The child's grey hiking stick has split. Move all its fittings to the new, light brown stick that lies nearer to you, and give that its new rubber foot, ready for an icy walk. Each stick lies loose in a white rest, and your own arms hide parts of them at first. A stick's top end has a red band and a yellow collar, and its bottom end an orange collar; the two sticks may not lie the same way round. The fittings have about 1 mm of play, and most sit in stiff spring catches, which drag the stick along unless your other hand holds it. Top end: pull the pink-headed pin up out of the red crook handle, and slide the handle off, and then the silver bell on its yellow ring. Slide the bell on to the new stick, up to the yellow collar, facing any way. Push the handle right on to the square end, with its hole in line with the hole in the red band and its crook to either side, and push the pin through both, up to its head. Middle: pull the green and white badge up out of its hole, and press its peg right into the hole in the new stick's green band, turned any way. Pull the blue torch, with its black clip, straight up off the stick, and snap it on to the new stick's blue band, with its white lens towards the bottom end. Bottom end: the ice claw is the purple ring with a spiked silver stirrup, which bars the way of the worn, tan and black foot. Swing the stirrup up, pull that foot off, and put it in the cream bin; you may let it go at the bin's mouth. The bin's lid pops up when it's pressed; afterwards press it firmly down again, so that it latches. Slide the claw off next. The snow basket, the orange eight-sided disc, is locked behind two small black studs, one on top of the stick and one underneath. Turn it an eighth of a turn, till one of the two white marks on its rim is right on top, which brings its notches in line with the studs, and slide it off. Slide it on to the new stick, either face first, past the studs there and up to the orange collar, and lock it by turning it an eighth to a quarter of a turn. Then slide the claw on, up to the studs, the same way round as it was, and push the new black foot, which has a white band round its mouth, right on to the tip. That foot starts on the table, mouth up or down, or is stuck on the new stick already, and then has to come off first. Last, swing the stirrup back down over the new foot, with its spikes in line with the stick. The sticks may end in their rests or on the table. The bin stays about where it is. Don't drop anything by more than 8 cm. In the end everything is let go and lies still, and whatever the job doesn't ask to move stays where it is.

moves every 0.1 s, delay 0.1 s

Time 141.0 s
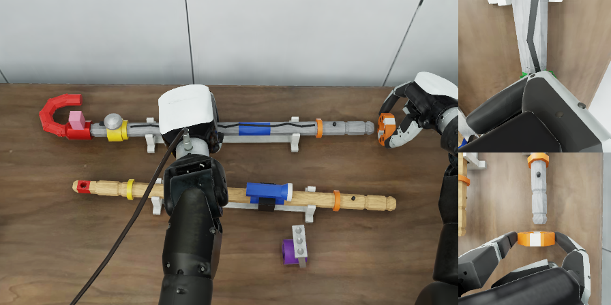C563 R569700362461591491502510599052e567670274 L494705364534593513504484599035e483674263

R511498463505503500490 L502500499500500500505
R508501460505503501490 L502499499
R505503473503502501490
R506502473503502501490e508520472 L501495500
